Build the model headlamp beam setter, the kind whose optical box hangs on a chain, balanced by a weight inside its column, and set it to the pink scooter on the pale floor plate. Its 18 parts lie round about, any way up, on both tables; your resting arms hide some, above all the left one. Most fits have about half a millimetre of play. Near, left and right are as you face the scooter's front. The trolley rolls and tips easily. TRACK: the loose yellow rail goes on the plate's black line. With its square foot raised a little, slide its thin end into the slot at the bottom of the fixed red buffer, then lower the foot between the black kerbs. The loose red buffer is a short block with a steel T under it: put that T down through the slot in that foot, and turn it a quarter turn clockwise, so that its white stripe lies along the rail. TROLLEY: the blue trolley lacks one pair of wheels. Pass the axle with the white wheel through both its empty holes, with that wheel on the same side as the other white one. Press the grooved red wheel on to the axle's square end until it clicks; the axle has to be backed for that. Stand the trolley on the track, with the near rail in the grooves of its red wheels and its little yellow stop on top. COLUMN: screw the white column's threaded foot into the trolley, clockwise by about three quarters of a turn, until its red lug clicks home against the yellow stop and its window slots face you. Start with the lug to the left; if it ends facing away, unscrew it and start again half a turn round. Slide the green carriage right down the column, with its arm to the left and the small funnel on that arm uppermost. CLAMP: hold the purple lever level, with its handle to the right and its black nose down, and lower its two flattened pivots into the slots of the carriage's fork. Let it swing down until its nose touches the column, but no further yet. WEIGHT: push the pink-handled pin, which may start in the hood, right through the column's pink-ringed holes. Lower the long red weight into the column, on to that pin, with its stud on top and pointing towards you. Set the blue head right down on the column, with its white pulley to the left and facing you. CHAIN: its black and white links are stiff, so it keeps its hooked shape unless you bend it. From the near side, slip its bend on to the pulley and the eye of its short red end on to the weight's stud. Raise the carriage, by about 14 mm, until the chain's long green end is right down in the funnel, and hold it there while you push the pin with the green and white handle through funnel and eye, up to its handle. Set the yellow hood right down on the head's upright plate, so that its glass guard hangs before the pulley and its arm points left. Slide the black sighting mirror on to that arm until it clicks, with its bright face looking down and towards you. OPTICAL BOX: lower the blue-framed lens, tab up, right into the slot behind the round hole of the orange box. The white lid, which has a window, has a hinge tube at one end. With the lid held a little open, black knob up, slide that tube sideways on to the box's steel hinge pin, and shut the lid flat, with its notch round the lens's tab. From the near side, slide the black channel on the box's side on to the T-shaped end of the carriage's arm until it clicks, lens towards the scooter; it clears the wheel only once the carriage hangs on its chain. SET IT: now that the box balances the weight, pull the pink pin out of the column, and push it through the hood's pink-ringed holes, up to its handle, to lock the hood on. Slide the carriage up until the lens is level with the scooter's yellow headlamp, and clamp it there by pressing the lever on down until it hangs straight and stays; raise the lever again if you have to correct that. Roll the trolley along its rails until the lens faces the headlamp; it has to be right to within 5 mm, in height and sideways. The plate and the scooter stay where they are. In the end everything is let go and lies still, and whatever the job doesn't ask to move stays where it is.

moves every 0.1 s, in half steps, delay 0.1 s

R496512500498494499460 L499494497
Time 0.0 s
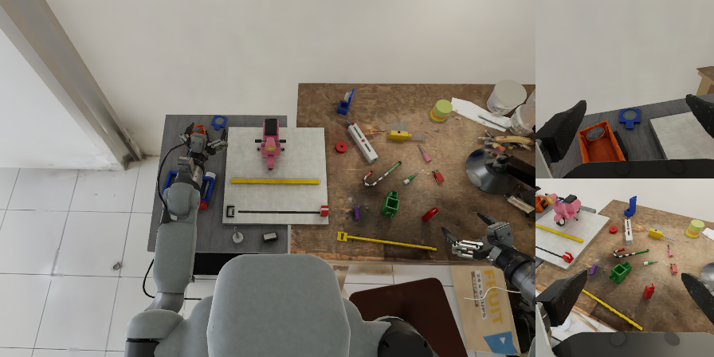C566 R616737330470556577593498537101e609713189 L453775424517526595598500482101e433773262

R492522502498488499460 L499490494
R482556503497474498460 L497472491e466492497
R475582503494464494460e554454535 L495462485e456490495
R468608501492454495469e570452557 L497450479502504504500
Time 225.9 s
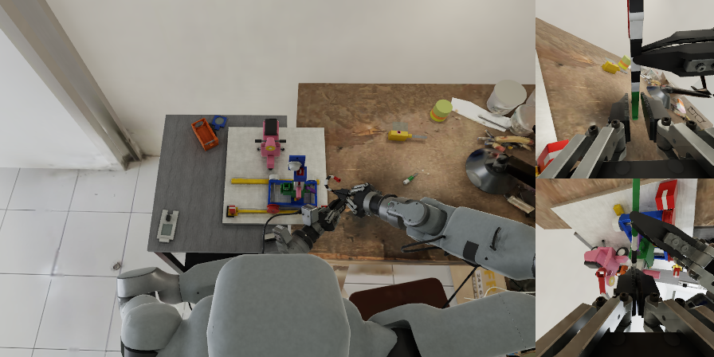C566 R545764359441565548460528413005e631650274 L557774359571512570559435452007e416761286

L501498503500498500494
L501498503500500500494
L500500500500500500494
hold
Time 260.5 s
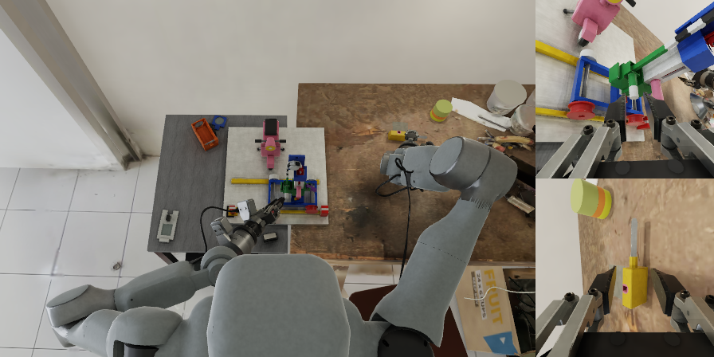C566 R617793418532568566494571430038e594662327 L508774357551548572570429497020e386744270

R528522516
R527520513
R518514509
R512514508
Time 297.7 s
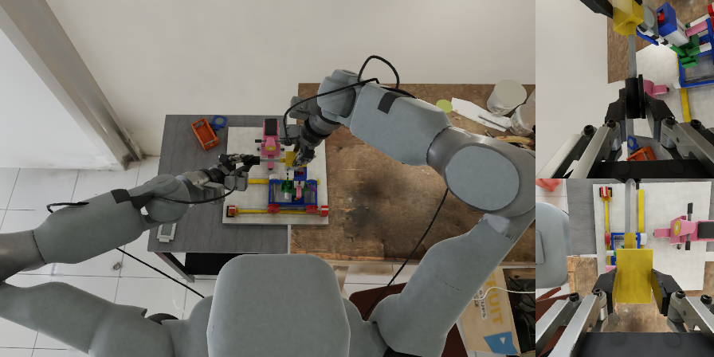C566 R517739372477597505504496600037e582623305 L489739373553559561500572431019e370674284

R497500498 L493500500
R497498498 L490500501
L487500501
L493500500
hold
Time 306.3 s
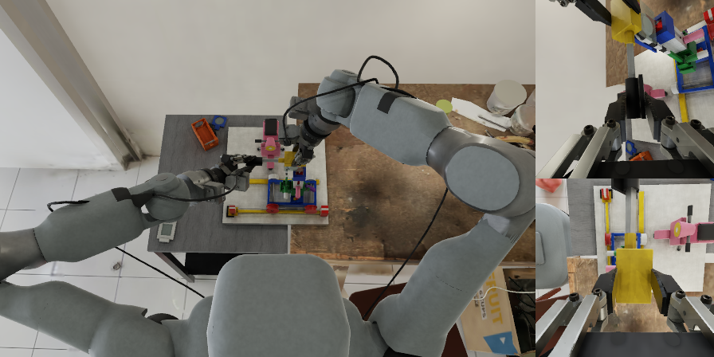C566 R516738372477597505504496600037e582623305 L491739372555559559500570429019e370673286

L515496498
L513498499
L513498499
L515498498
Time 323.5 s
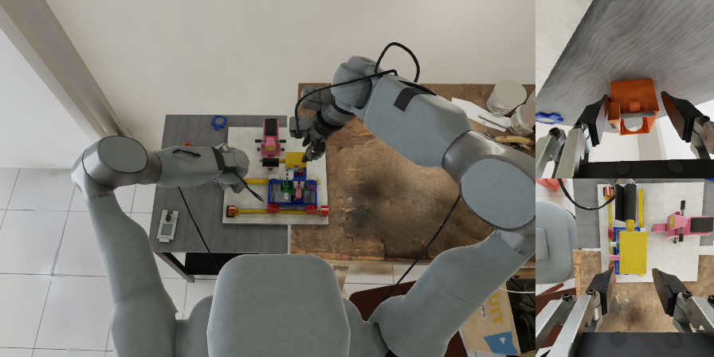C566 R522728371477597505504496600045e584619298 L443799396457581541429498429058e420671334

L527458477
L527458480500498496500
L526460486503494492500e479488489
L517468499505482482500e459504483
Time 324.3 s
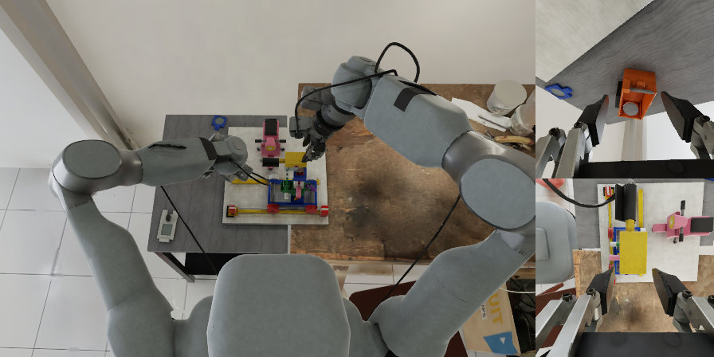C566 R522728371477597505504496600045e584619298 L449787395466586538447515417058e410669329

L501498520507472474500
L501498520507472474500
L490490527509474479500
L485494526507474481500
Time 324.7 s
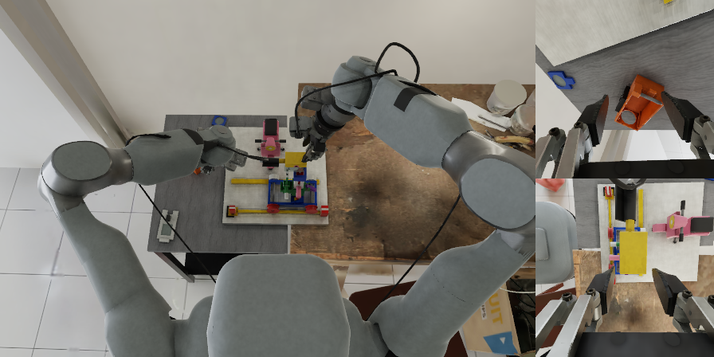C566 R522728371477597505504496600045e584619298 L451787398477591536469528409058e407666327

L493500522508474477500e489488491
L493498522510474478500
L491498521507474478500
L496502521506474475500
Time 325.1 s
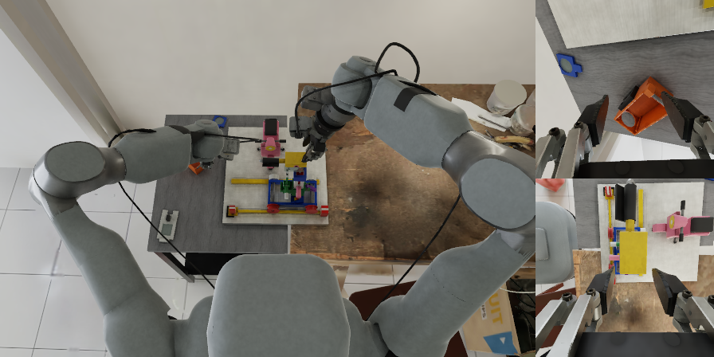C566 R522728371477597505504496600045e584619298 L450787403485592537491536407058e405664325

L499504521507474474500e477514488
L498506518506472475500e480510490
L495504518507474478500
L497506519508474477500
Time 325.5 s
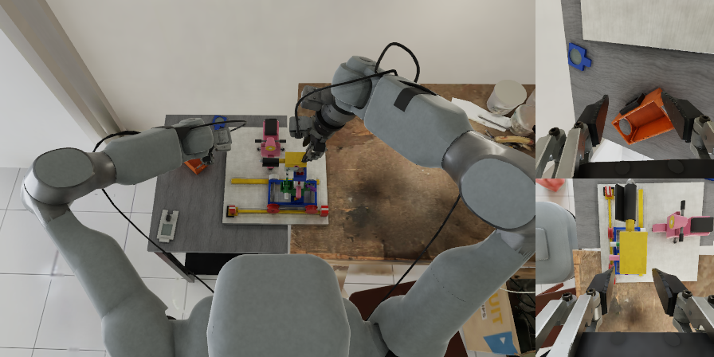C566 R522728371477597505504496600045e584619298 L450787407494592539516540410058e400668322

L498508518506474475500
L499510516506474475500e487508491
L500508519507472474500e493500493
L493508519507474478500
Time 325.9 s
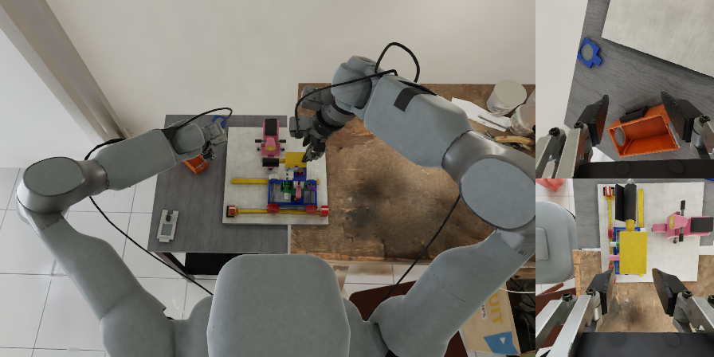C566 R522728371477597505504496600045e584619298 L451789411504590544543539418058e394673319

L494508520505474477500
L498512518506472473500
L499512521508472472500e488518492
L497518524509466468500e488524492
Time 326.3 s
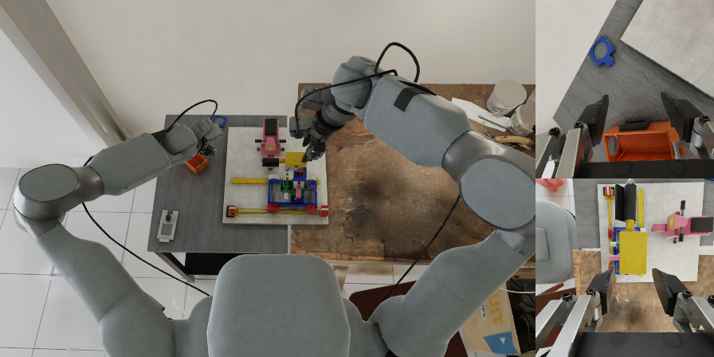C566 R522728371477597505504496600045e584619298 L451790415510586549562533429058e391678317

L494522527509460463500
L494528527510456459500
L496532528510456459500
L498530525508460465500
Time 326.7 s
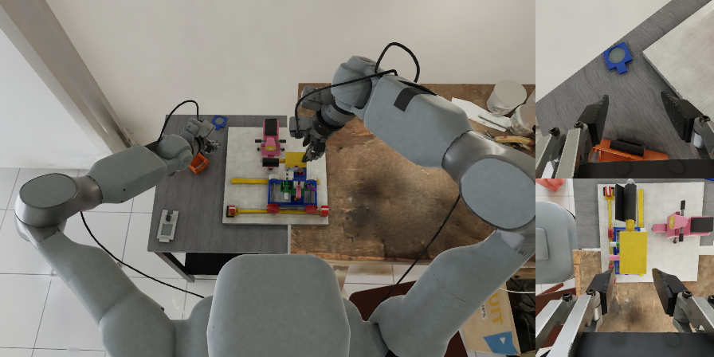C566 R522728371477597505504496600045e584619298 L450793422517578560586517452058e389685315

L496530521508464469500
L499522513505476477500
L497518505501486487500
L497506505502494494500
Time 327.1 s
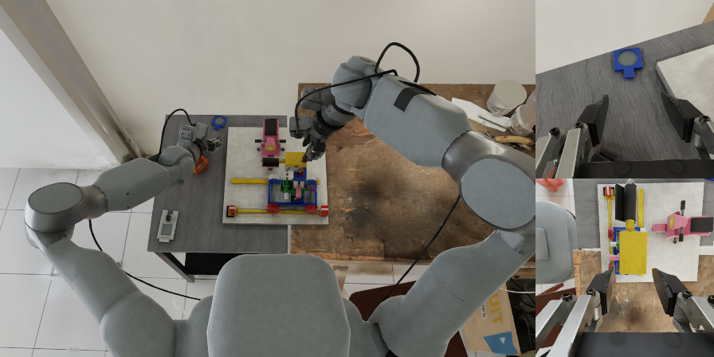C566 R522728371477597505504496600045e584619298 L450798426518571568596500473058e388694315

L496502502
hold
hold
hold
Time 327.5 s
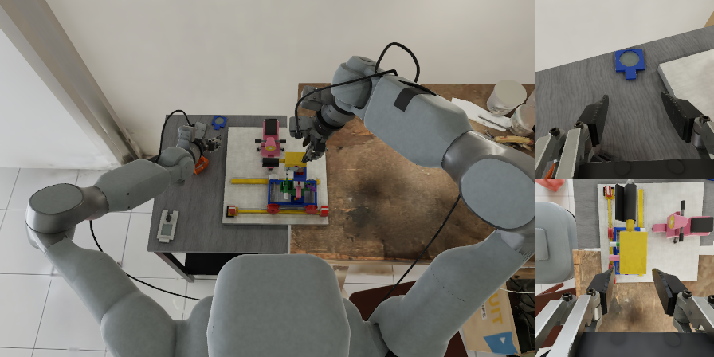C566 R522728371477597505504496600045e584619298 L450798426518571568597500474058e388695315

L500502507500500500470
L503504514500500500470
L507506526500500500478
L512508534500500500494
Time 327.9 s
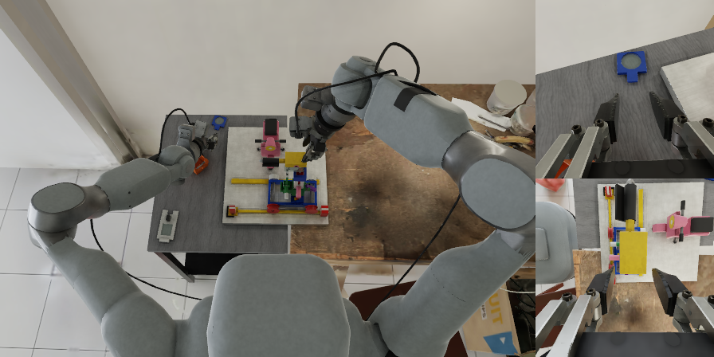C566 R522728371477597505504496600045e584619298 L450798428518571568597500474031e389695315

L507506523
L504506519
L503508521
L507508523502498501500
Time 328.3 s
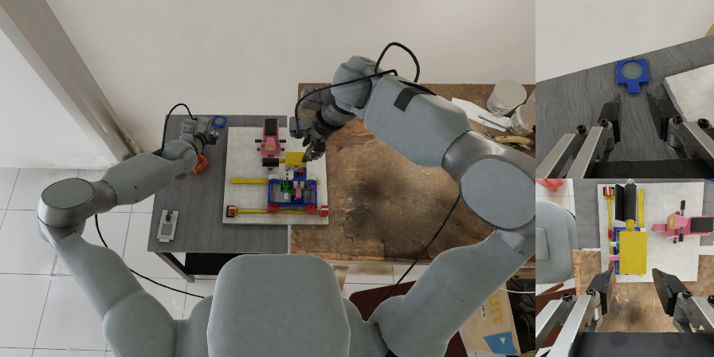C566 R522728371477597505504496600045e584619298 L452800434518571568597500474028e393697319

L504508517
L505512510
L503512509
L505510508
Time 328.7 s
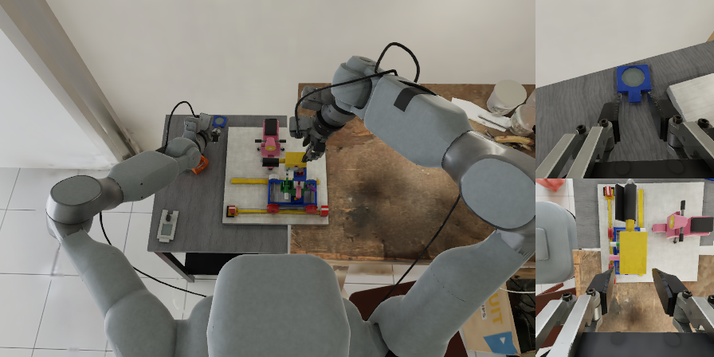C566 R522728371477597505504496600045e584619298 L452801436517570569597501475028e395698321

L505510508
L503510509
L501506506
hold
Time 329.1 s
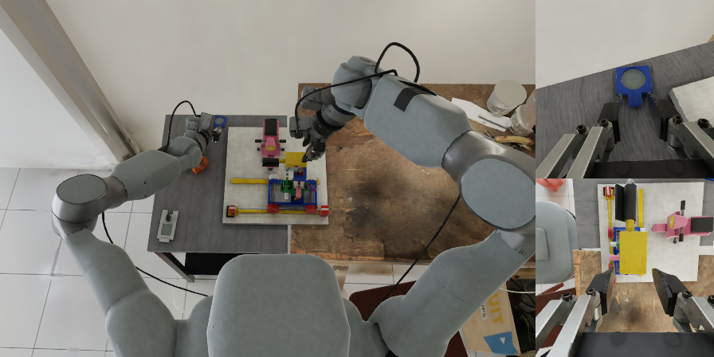C566 R522728371477597505504496600045e584619298 L453803438517570569597501475028e397700322

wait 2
L503502499
L504502500
L504504500499502497500
L503506499
L498506499
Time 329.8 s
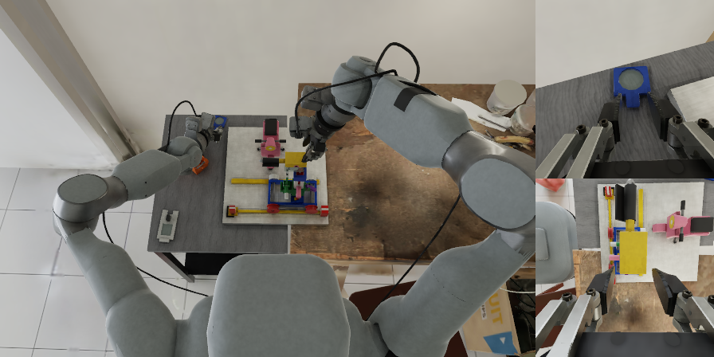C566 R522728371477597505504496600045e584619298 L453804438519570569597499474028e397700322

L498506499
L500506500
L500506500
L503506499
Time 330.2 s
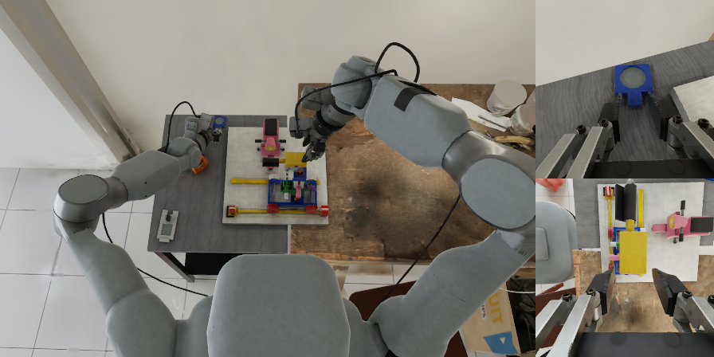C566 R522728371477597505504496600045e584619298 L453804438519570569597499474028e397701322

L501504498
hold
hold
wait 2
L500502500499500502472
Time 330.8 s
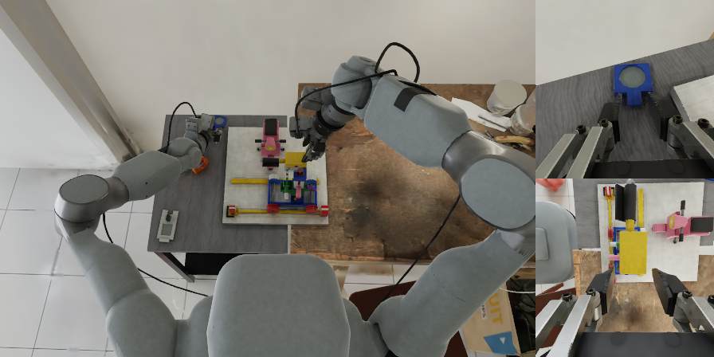C566 R522728371477597505504496600045e584619298 L453805438519570569597499474028e398701322

L500502500499500502472
L502500501500500500481
L500500500500500500485
L500500500500500500486
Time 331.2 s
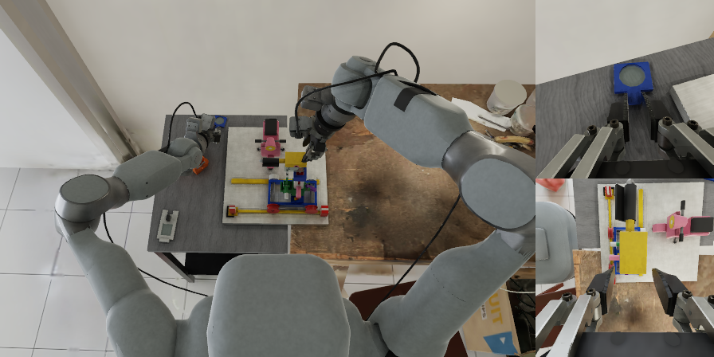C566 R522728371477597505504496600045e584619298 L453805438518571568597500474015e397701322

L500500500500500500486
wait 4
L498494499
L499490497
L498480489
L495474482
L496474481
L498480485
